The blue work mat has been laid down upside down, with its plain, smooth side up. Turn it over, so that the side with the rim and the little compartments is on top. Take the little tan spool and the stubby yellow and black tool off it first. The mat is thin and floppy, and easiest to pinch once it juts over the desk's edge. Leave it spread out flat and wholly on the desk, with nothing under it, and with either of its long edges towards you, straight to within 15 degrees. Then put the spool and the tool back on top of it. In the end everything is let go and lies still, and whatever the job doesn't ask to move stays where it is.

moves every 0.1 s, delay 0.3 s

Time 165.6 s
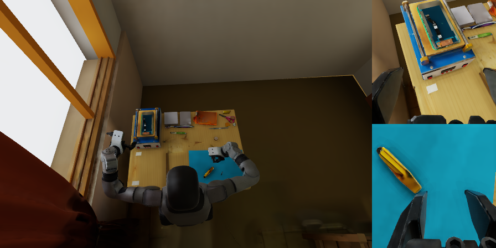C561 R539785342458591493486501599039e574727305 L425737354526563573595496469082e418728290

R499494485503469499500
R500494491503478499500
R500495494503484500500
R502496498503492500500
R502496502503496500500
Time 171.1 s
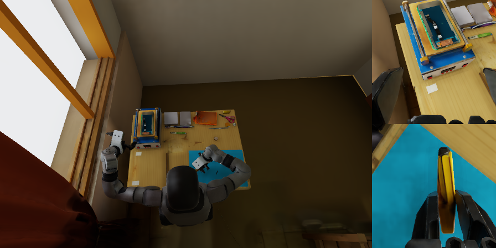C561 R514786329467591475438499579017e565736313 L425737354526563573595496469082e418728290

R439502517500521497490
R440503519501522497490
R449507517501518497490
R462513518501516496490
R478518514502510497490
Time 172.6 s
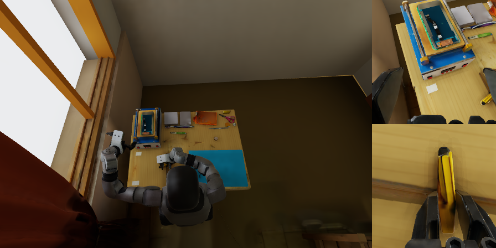C561 R469797337461592489478502597017e524748322 L425737354526563573595496469082e418728290

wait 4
Re502489509
Re503477517
R500502496e502467521
R499502494e498464519
R501502495e494462516
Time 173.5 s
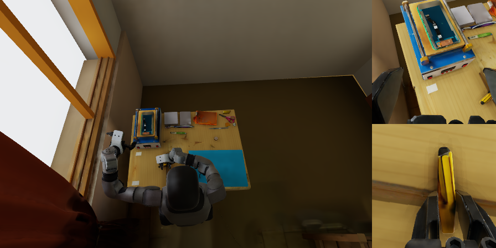C561 R468797338462592492477499597017e523746323 L425737354526563573595496469082e418728290

R504502500e492464513
R506502507501504498490
R508501511502506498490
R507500512503506498490
R506500512504504498490
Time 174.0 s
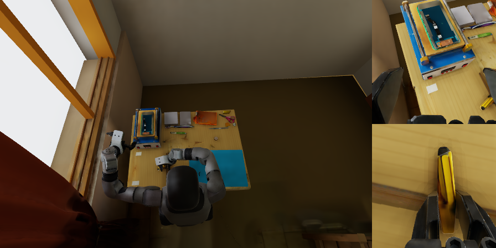C561 R466797335461591487473502596017e522734330 L425737354526563573595496469082e418728290

R506500512504504498490
R506499512504504498490
R506499512504504498490
R506499512504504498490
R506500512504504498490
R506499511503504498490
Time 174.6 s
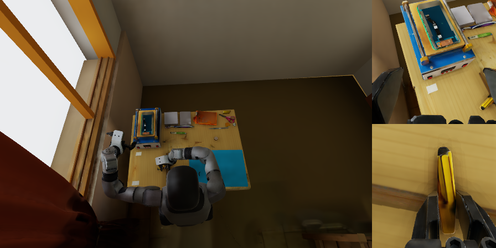C561 R466797335460591487474502597017e522732330 L425737354526563573595496469082e418728290

R506499512503504498490
R506499511503504498490
R506499512504504498490
R504500508504504498521
R503500504503504498521
R506487504502504497515
R509474504502503497500
R521465505503504498500
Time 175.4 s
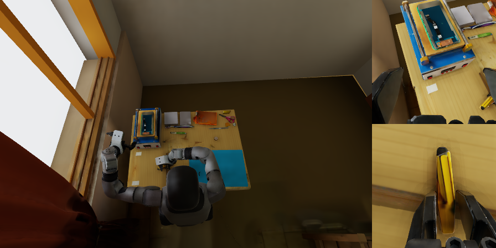C561 R466797335459591489475501597027e523732330 L425737354526563573595496469082e418728290

R528459504503506501500
R548473493502507500500
R556485480500507500500
R563494474499507499500
R566495475499507498500
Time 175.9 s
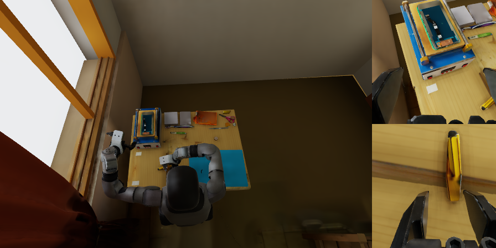C561 R476789333463592487477504597036e532727332 L425737354526563573595496469082e418728290

R565496472499506499500
R566498473499507499500
R565498473498508500500
R564498472498508500500
R562498474498509501500
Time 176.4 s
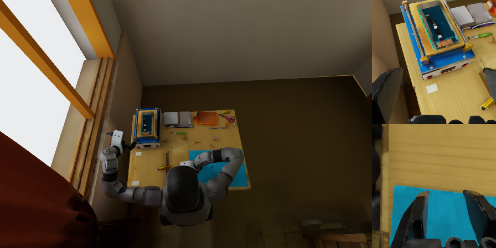C561 R507788322464593488486507599036e559721323 L425737354526563573595496469082e418728290

R559498474498509503500
R549498479498509504500
R541498485499509505500
R524498493501509506500
R515497499503511506500
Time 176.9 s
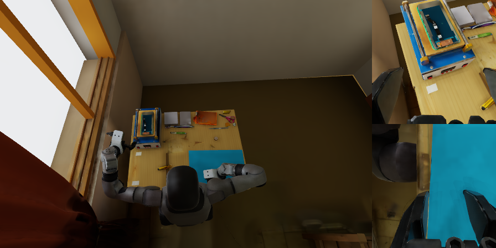C561 R538789310469594486492512599036e575711299 L425737354526563573595496469082e418728290

R503496506504511506500
R497495510504512506500
R493495512504512506500
R492496512505512506500
R492496512505512506500
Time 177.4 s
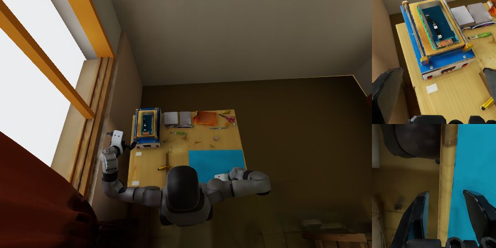C561 R551790304470594482491516598036e576707291 L425737354526563573595496469082e418728290

R492496513505512506500
R493496510503511506500
R494497505501508504500
R496498503501506503500
R497499502500503501500
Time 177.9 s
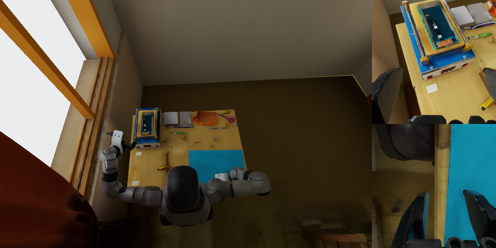C561 R550790305467593486494513599036e576707291 L425737354526563573595496469082e418728290

R498499501
hold
hold
hold
hold
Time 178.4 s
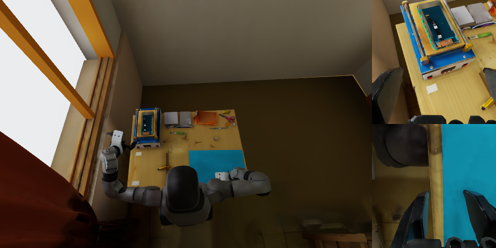C561 R549789307464593489500512599036e576707291 L425737354526563573595496469082e418728290

R499508502
R498516503
R499519503
R502517502
R503513501
R504511500
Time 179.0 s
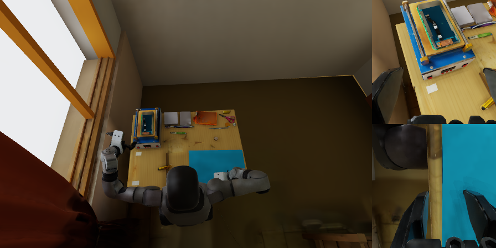C561 R547792307463592487498513599036e576709293 L425737354526563573595496469082e418728290

R503507500
R502503500
R502502499
R501502499
R501502499
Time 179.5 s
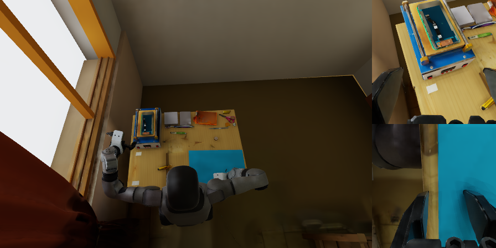C561 R548796307464592488499513599036e576712297 L425737354526563573595496469082e418728290

R502502499
R502502499
R502502499
R501502499
R501502499
R501502499
R502502499
R502502499
R502502499500501500464
R502502499500501500464
R501502497499500500478
R501501501501500500492
R501500500500500500492
R501500500500500500492
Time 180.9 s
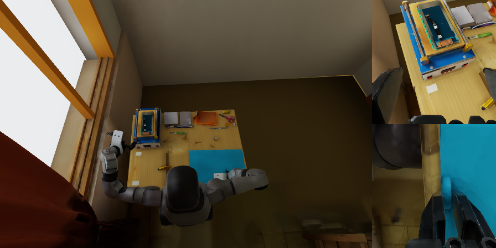C561 R548797307463592488500513599009e576712297 L425737354526563573595496469082e418728290

hold
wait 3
R499489502501500499492
R497477504502499499492
R491460510505498500492
R485451515507496501492
